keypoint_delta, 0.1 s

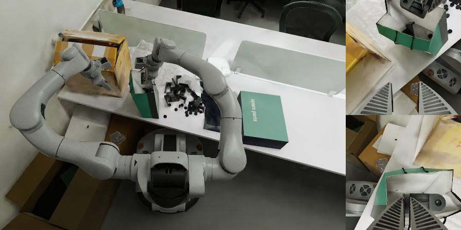R -153 1022 776, -35 93 10, -9 -14 99, 9. L -349 976 709, 13 96 23, 57 12 -81, 47. Camera 1294, 1 88 47, 100 -2 0

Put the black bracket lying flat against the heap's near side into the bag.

R487516505499500506499502488 L500500500503501496498500504
